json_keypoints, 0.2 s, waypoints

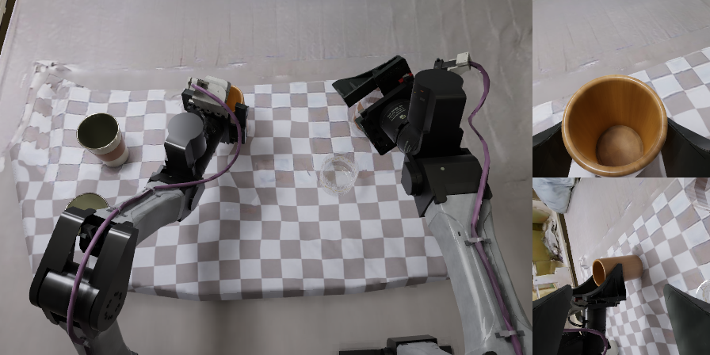R 411 -176 225, 87 21 -45, -30 -51 -81, 86. L 509 43 86, 92 -37 -14, -38 -93 0, 71. Camera 7 -23 855, 40 0 -92, -5 -100 -2
{"right": {"points": [307.6, -201.2, 279.8, 427.2, -148.3, 268.3, 395.8, -203.0, 182.6]}, "left": {"points": [399.3, 87.7, 102.7, 492.1, 0.5, 85.9, 526.6, 85.1, 86.2]}}

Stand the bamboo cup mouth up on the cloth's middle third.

{"right": {"points": [307.6, -201.2, 279.8, 427.3, -148.2, 268.5, 395.7, -203.2, 182.4]}, "left": {"points": [396.1, 88.7, 102.4, 486.5, -4.7, 83.0, 526.1, 94.7, 84.0]}}
